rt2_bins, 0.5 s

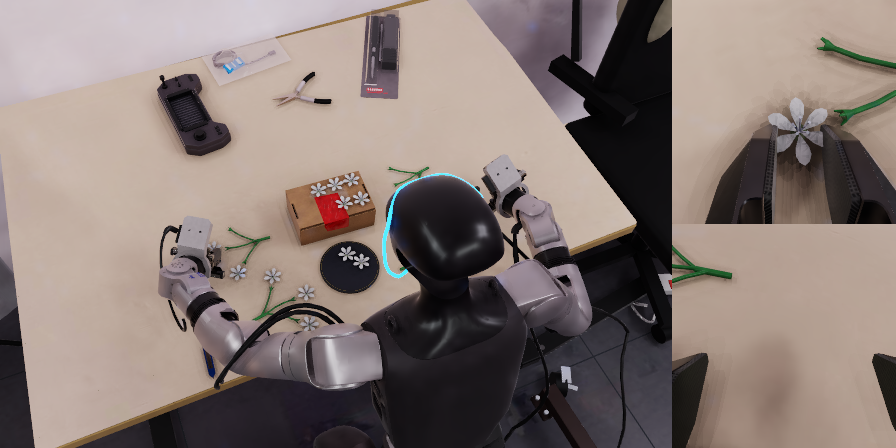R 336 -288 43, 91 13 -40, 22 -95 20, 82. L 389 248 12, 63 -43 -65, -55 -83 1, 22. Camera -301 267 1070, 52 -20 -83, -36 -93 0

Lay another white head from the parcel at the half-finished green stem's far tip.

0 128 128 128 128 128 128 0 129 116 160 129 129 130 139
